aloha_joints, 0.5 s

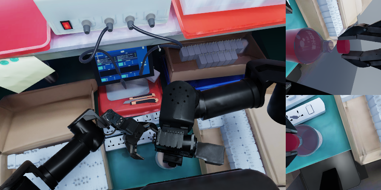R joints -69 -25 97 -114 20 -69 88, 191 -57 232, -11 -10 -99, -94 35 6, 31. L joints -23 33 -60 -84 15 -16 -79, 230 0 150, -60 -71 -36, -77 64 0, 107. Camera 167 51 918, 35 -5 -94, -14 -99 0
[-0.394, 0.572, -1.040, -1.459, 0.259, -0.280, -1.382, 1.00, -1.201, -0.430, 1.689, -1.984, 0.352, -1.206, 1.543, 0.29]

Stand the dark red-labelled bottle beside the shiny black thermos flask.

[-0.395, 0.570, -1.043, -1.461, 0.256, -0.279, -1.379, 1.00, -1.301, -0.351, 1.812, -2.005, 0.382, -1.140, 1.496, 0.00]
